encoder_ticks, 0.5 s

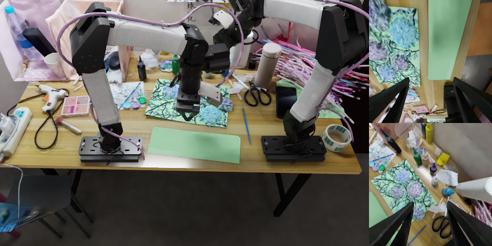R joints 33 87 72 -45 -6 -11, 312 -74 193, 36 36 -86, 71 -70 0, 59. L joints -73 90 69 -70 0 23, 78 43 133, -1 3 -100, -99 11 1, 79. Camera -501 63 784, 62 -1 -78, -1 -100 0
2419,3040,2869,1540,1974,1922,59,1222,3076,2829,1248,2047,2315,79

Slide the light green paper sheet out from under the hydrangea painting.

2419,3040,2869,1540,1974,1922,60,1221,3071,2839,1245,2046,2321,80
